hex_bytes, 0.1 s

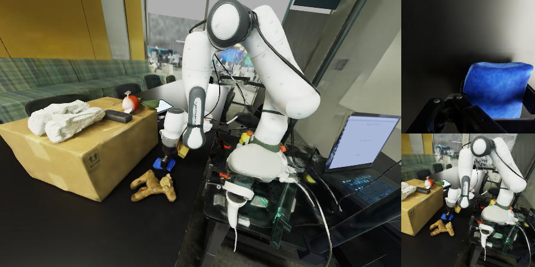R -106 557 521, -11 99 0, -23 -3 -97, 65. Camera 576, 8 52 85, 99 -15 0

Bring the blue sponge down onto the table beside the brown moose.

800800800800800800000
